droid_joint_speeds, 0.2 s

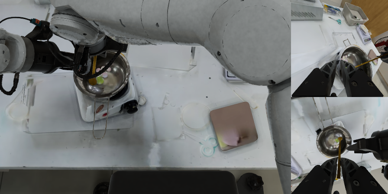R joints -149 102 146 -73 31 -4 54, 442 166 203, 25 10 -96, 22 96 16, 10. L joints 156 22 -132 -97 -105 30 -17, 456 219 122, 33 -57 -75, -45 -80 41, 9. Camera -4 0 943, 41 6 -91, 2 -100 -6

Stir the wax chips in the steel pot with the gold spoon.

[-0.13, 0.02, -0.07, 0.33, -0.05, -0.24, 0.05, 1.00, 0.00, 0.00, 0.00, 0.00, 0.00, 0.00, 0.00, 1.00]
